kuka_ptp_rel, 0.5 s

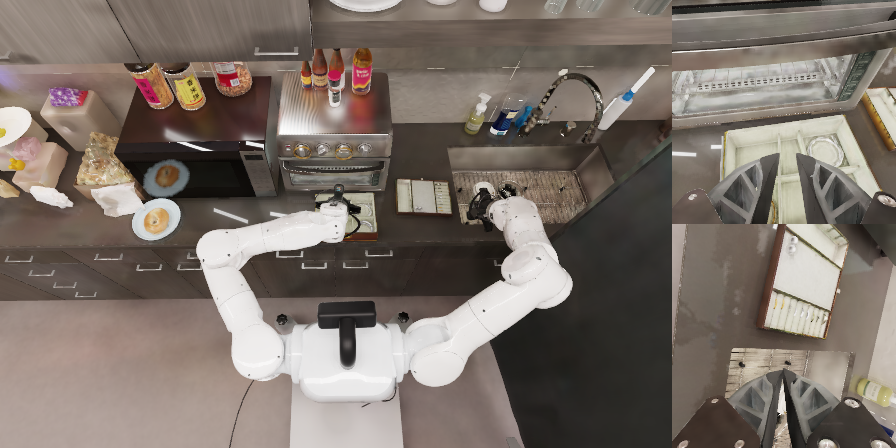R joints 57 -46 -104 -83 37 -24 13, 519 -464 133, 58 12 -81, 79 17 59, 0. L joints -2 -59 2 -107 -133 15 73, 524 4 185, 71 -11 -69, -16 -99 -1, 14. Camera -128 20 1253, 47 0 -88, -1 -100 -1

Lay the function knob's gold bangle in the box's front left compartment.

L: PTP_REL {A1 -2.46, A2 -11.29, A3 12.62, A4 6.35, A5 32.52, A6 -4.53, A7 4.18}
L: GRIP(13.6)
